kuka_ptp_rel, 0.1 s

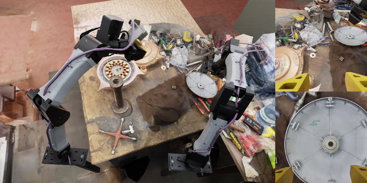R joints -17 121 114 -70 -10 -4, 448 -421 144, 28 9 -96, -19 -97 -15, 61. L joints -36 111 127 -48 18 12, 397 -42 363, 47 -73 -50, -85 -53 -2, 39. Camera -112 -40 874, 50 1 -87, 5 -100 2

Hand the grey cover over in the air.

R: PTP_REL {A1 0.20, A2 0.18, A3 -0.64, A4 0.74, A5 0.05, A6 -0.09}
R: GRIP(62.4)
L: PTP_REL {A1 0.00, A2 -0.03, A3 -0.13, A4 0.14, A5 -0.07, A6 -0.20}
L: GRIP(40.0)
